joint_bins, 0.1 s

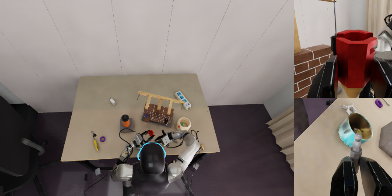R joints -92 -58 131 21 39 -66 24, 238 -49 93, -16 83 -53, 75 45 48, 12. L joints -9 20 -15 -41 -29 19 -26, 245 -8 213, 51 -82 26, -84 -54 -4, 34. Camera -128 33 1189, 56 0 -83, 4 -100 3

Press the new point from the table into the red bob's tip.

128 126 130 122 144 134 134 0 128 128 128 128 128 128 128 0
